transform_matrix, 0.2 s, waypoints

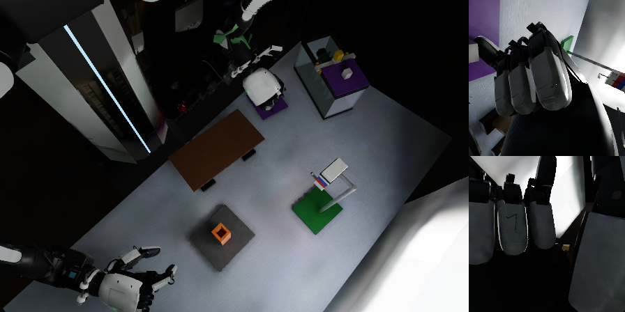R 410 -165 87, -8 99 -12, -98 -10 -18, 44, tips 39 102 69, 40 34 75, 23 74 8, 39 72 -5, 53 72 -17. L 215 373 23, -1 -1 -100, 98 -19 0, 25, tips 30 -98 71, 31 -47 74, 19 -74 9, 32 -73 -5, 47 -73 -20. Camera 541 -50 857, -27 23 -93, 65 76 0
right matrix: 0.193 -0.978 -0.077 0.410 -0.108 -0.099 0.989 -0.165 -0.975 -0.182 -0.125 0.087; gripper: 0.044; thumb: 0.039 0.102 0.069; index: 0.040 0.034 0.075; middle: 0.023 0.074 0.008; ring: 0.039 0.072 -0.005; little: 0.053 0.072 -0.017
left matrix: 0.188 0.982 -0.005 0.215 0.982 -0.188 -0.009 0.373 -0.010 -0.004 -1.000 0.023; gripper: 0.025; thumb: 0.030 -0.098 0.071; index: 0.031 -0.047 0.074; middle: 0.019 -0.074 0.009; ring: 0.032 -0.073 -0.005; little: 0.047 -0.073 -0.020

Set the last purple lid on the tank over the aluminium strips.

right matrix: 0.194 -0.978 -0.078 0.410 -0.107 -0.101 0.989 -0.165 -0.975 -0.184 -0.124 0.087; gripper: 0.050
left matrix: 0.187 0.982 -0.005 0.215 0.982 -0.187 -0.010 0.372 -0.010 -0.003 -1.000 0.023; gripper: 0.000; thumb: 0.031 -0.094 0.070; index: 0.031 -0.051 0.072
